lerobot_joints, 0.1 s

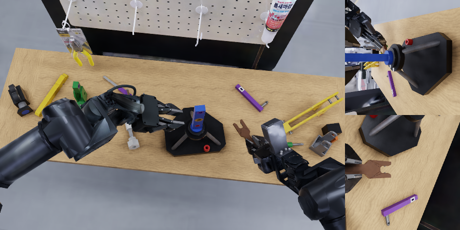R joints -9 -49 18 -120 -49 59 -1, 450 -208 189, 57 38 -73, 56 -83 0, 16. L joints -47 44 -51 -112 -137 -44 33, 456 17 312, 17 -80 -57, 98 21 0, 26. Camera 136 -7 1164, 36 4 -93, 11 -99 0
{"right_j1.pos": -9.2, "right_j2.pos": -49.0, "right_j3.pos": 18.3, "right_j4.pos": -120.1, "right_j5.pos": -48.7, "right_j6.pos": 58.5, "right_j7.pos": -0.7, "right_grip.pos": 15, "left_j1.pos": -46.8, "left_j2.pos": 43.7, "left_j3.pos": -50.9, "left_j4.pos": -112.3, "left_j5.pos": -137.3, "left_j6.pos": -43.6, "left_j7.pos": 33.1, "left_grip.pos": 25}

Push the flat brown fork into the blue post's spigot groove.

{"right_j1.pos": -3.4, "right_j2.pos": -48.9, "right_j3.pos": 15.1, "right_j4.pos": -126.4, "right_j5.pos": -51.8, "right_j6.pos": 59.4, "right_j7.pos": -5.4, "right_grip.pos": 0, "left_j1.pos": -44.9, "left_j2.pos": 49.7, "left_j3.pos": -48.8, "left_j4.pos": -114.9, "left_j5.pos": -135.8, "left_j6.pos": -41.3, "left_j7.pos": 35.1, "left_grip.pos": 26}
